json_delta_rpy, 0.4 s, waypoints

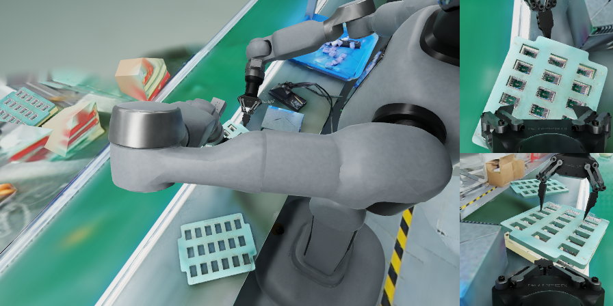R 394 -102 42, -25 82 -51, 95 31 3, 0. L 401 26 59, -2 -38 -93, -100 -5 4, 94. Camera 97 509 904, 28 -47 -84, -86 -51 0

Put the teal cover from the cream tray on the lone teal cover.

{"right": {"position": {"x": 0.8, "y": 1.6, "z": 1.7}, "rotation": {"roll": 0.4, "pitch": -0.2, "yaw": -0.1}}, "left": {"position": {"x": 1.4, "y": -0.3, "z": -4.6}, "rotation": {"roll": 0.2, "pitch": -0.2, "yaw": -0.1}, "grip": 0.92}}
